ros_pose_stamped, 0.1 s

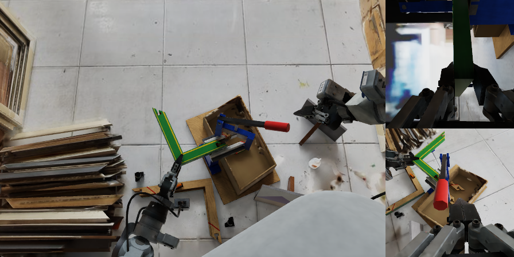R 302 -376 347, 51 40 -76, 62 -79 0, 0. L 406 -107 122, 60 -80 -1, 0 1 -100, 20. Camera 105 27 1190, 32 -18 -93, -50 -87 0
right_pose: {position: {x: 0.3022, y: -0.3759, z: 0.3468}, orientation: {x: -0.887, y: -0.307, z: -0.328, w: 0.112}}
right_gripper: {position: 0.0000}
left_pose: {position: {x: 0.4061, y: -0.1066, z: 0.1218}, orientation: {x: -0.222, y: 0.676, z: -0.666, w: 0.225}}
left_gripper: {position: 0.0200}

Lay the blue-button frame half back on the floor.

right_pose: {position: {x: 0.3079, y: -0.3690, z: 0.3518}, orientation: {x: -0.884, y: -0.310, z: -0.331, w: 0.116}}
right_gripper: {position: 0.0400}
left_pose: {position: {x: 0.4072, y: -0.0845, z: 0.1455}, orientation: {x: -0.227, y: 0.679, z: -0.661, w: 0.225}}
left_gripper: {position: 0.0000}
